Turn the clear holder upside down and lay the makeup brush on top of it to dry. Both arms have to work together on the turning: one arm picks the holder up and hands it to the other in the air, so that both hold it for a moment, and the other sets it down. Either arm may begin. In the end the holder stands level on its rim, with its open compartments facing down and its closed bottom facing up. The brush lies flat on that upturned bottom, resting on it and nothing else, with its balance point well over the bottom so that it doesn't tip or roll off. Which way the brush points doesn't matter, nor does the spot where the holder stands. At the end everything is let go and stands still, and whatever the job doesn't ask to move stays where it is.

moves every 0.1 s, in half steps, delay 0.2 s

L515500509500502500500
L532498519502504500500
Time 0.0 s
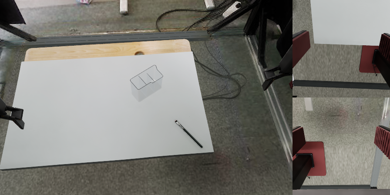C559 R616691378499600504600500509087e646661333 L392693338499600501600501510088e369665296

L557496533504510498500e500478526
L574496543506514499500e501472534
L587496554506520499500
L603496562508524497500
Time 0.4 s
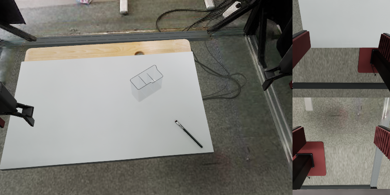C559 R616691378499600504600500509087e646661333 L401694342500600502600500505087e372663299

L609494564511526495500
L611494564511528495500
L611496562510530497500
L611496562510530497500
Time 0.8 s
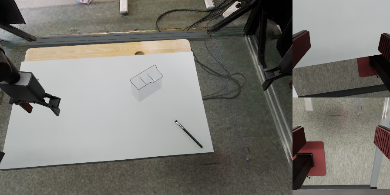C559 R616691378499600504600500509087e646661333 L422694354504600507599497487087e379659308

L609494562511530495500
L607494562511532495500
L607494560511532495500
L607494560512530495500
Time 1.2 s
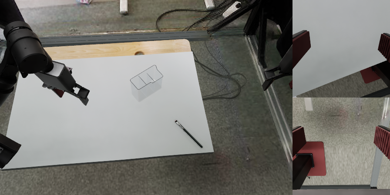C559 R616691378499600504600500509087e646661333 L444694367509599513593496464087e390656317

L609494562512530495500
L609494562511530495500
L609494562509530495500
L611494560509528495500
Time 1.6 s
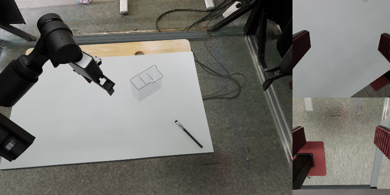C559 R616691378499600504600500509087e646661333 L464694379516597517583496445087e399652322

L609500560509524495500
L609504558508522497500
L594516551506516497500
L580528544504512496500
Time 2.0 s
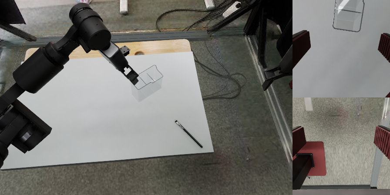C559 R616691378499600504600500509087e646661333 L489695394524595520568498426087e414645327

L556538529504508498500
L535542515
L516536505
L506526501
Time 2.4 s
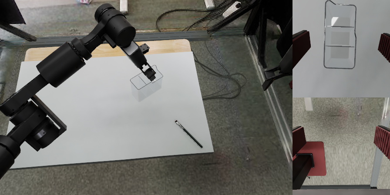C559 R616691378499600504600500509087e646661333 L503702402528594520561499421087e425641328

L502510500
hold
L502494500
L502494500
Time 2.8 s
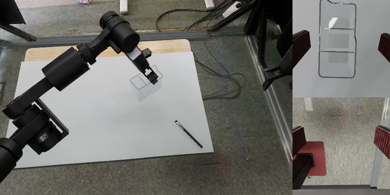C559 R616691378499600504600500509087e646661333 L505707402528594520561499421087e426642327

L502494500
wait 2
L495510506
L491520513
L491536509
L495550506
L498552502
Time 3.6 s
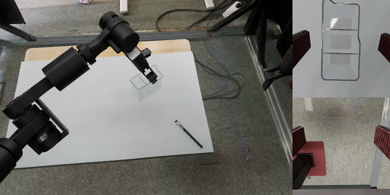C559 R616691378499600504600500509087e646661333 L504709404528594521561500421087e426643327

L498544498
L500530498498500500493
L500522498498500500493
L500510498500500500486
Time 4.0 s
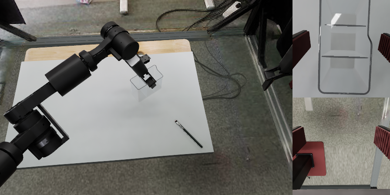C559 R616691378499600504600500509087e646661333 L503718404528594521561500421087e426646326

L500504498500500500486
L500502500500500500486
L500500500500500500486
L502500500500500500486
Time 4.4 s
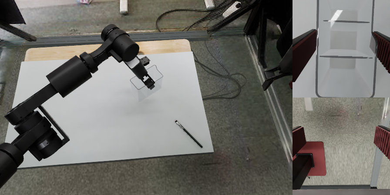C559 R616691378499600504600500509087e646661333 L503721404528594520561499421067e427646325

L502500500500500500486
L500500500500500500493
L500500500500500500493
R484498503499500506500 L500482500500500500493
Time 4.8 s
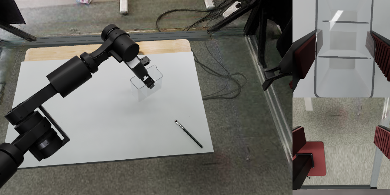C559 R616691378499600504600500509087e646661333 L503721404528594520561499421060e427646325

R465498505499500510500 L500464500
R441496507500502520500 L500458498493494487490
R425494509499502528500e486510497 L502456498488488477490
R415494510499502538500e489516489 L498460498483484466490
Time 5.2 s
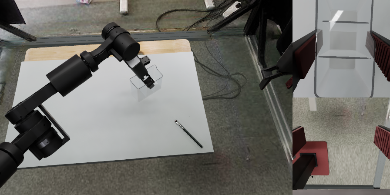C559 R612691378494600503600506508087e644662333 L504718403528594519561498421060e426646326

R409494510500500546500 L500460498478482460490
R411494510499504550500 L496466496476480460490
R415494510497504550500 L499466494478480458490
R417494508497504552500e469540461 L499468494478480456490
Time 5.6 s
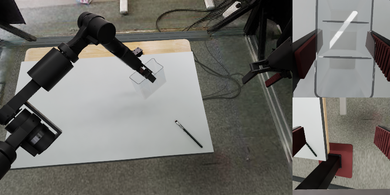C559 R594689381466594504594534506087e639666331 L505709402549586511566472430060e418648326

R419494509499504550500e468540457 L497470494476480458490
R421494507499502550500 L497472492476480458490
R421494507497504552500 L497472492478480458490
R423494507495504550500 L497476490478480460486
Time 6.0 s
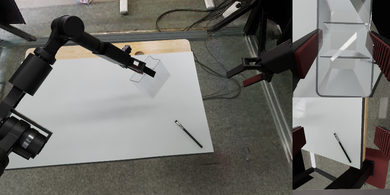C559 R576688383434575504575566505087e631674323 L505702401573568507561441447058e409655322

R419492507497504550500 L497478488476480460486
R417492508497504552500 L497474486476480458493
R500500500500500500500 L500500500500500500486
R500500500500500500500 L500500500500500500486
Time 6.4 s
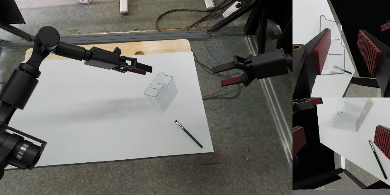C559 R559686385411546506546589503087e621681314 L504695399589545510545417468035e404663314

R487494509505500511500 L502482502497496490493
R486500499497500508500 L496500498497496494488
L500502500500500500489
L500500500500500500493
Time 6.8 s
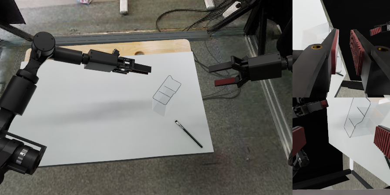C559 R557686386409541506541591502087e618682312 L504695399591541511542414471017e403666312

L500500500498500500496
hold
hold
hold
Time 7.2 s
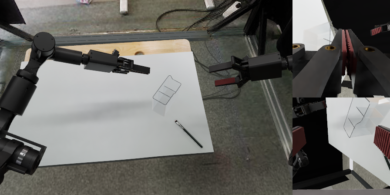C559 R557686386409541506541591502087e618682312 L504695399591541511542414471002e403666311

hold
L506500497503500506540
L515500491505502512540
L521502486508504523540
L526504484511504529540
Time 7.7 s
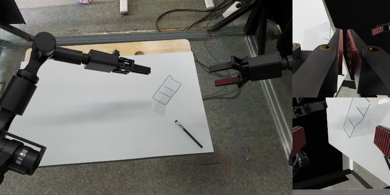C559 R557686386409541506541591502087e618682312 L505695398590543511544415471017e404666312

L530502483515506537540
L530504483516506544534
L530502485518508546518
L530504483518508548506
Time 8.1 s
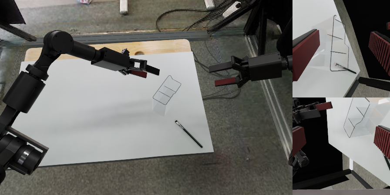C559 R557686386409541506541591502087e618682312 L510696395577562513562430464074e407662315

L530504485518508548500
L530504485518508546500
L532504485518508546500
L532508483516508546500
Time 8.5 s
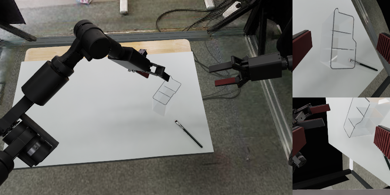C559 R557686386409541506541591502087e618682312 L515697392553583518579460454084e418653322

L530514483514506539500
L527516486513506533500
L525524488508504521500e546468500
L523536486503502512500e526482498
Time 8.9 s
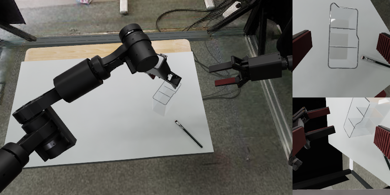C559 R557686386409541506541591502087e618682312 L520699389529592525585488448084e432644325

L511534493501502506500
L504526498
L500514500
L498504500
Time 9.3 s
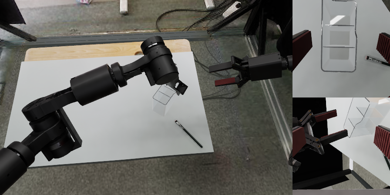C559 R557686386409541506541591502087e618682312 L524706387519594528584499446084e439641324

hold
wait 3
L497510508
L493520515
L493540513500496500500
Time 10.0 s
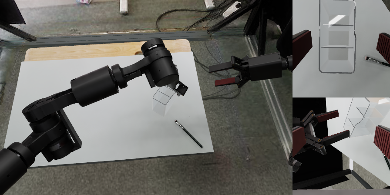C559 R557686386409541506541591502087e618682312 L524707387519594528584499446084e439642324

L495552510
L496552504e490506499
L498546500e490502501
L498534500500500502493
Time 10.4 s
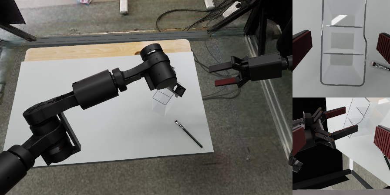C559 R557686386409541506541591502087e618682312 L524715389518594529585499447084e439644323

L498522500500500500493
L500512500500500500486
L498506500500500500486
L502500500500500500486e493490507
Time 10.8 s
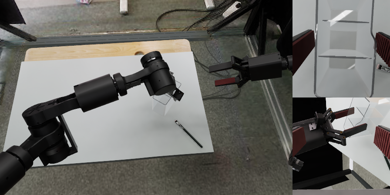C559 R557686386409541506541591502087e618682312 L523722389518594528585499447076e438644323

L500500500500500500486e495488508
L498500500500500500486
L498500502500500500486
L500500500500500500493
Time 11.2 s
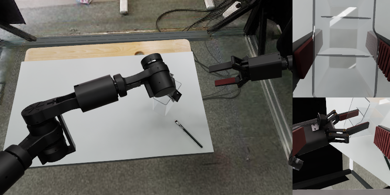C559 R557686386409541506541591502087e618682312 L523723389518594528585500447060e438644323

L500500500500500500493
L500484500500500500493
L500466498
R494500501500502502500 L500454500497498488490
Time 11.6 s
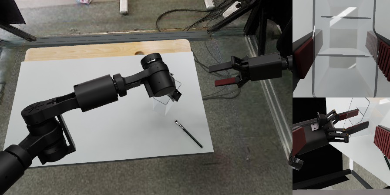C559 R557686386409541506541591502087e618682312 L523722389518594528585500447060e437644323

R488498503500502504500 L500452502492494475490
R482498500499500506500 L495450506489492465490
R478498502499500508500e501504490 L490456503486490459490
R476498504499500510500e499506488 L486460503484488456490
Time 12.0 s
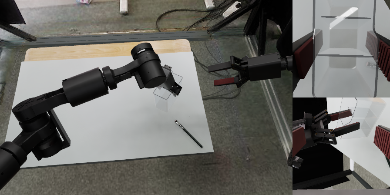C559 R556686386408540506540592502087e617682311 L524712389529592526585488449060e430644325

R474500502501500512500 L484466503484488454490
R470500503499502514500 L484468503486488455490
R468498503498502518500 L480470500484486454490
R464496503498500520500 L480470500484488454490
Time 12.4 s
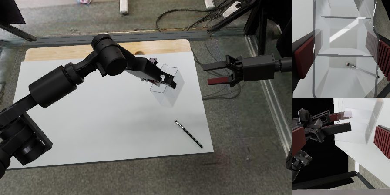C559 R550685387406533507533594503087e615683309 L522704389556581520580455459060e413653322

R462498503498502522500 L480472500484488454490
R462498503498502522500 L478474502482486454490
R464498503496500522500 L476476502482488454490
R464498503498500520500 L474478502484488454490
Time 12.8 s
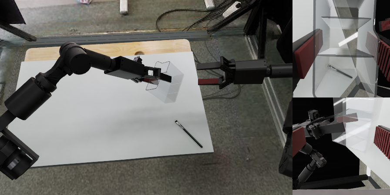C559 R543685387402519507519598502087e610684306 L519697390578560517562427472060e400663312

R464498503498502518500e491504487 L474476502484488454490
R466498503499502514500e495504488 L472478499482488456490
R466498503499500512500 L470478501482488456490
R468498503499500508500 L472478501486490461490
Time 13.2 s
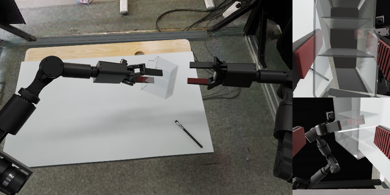C559 R535684388400505508505600501087e606684304 L513692391592534519537408485060e395672301

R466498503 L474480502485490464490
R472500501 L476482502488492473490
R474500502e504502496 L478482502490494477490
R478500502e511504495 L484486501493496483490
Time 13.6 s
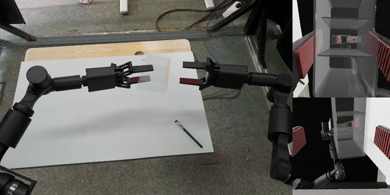C559 R529683389400500508500600501087e603683303 L507687391596510525511401496060e397679292

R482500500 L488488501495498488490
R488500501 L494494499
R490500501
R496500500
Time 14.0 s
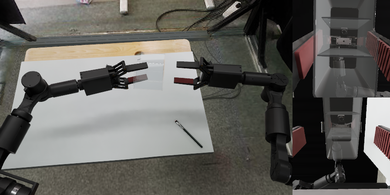C559 R524684389400500508500600501087e603684303 L504685391596501527501400500060e398681289

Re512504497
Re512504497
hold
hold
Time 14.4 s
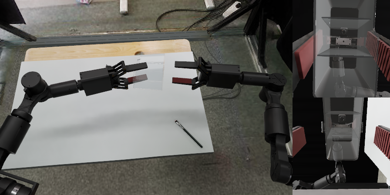C559 R523683389400500508500600501087e604684303 L504685391596500527500400501060e398681289

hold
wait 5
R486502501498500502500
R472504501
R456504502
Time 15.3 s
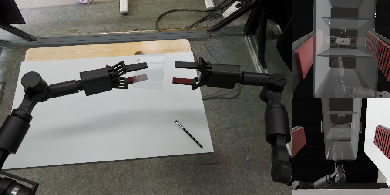C559 R523684389400500508500600501087e604684303 L504685391596500527500400501060e398681289

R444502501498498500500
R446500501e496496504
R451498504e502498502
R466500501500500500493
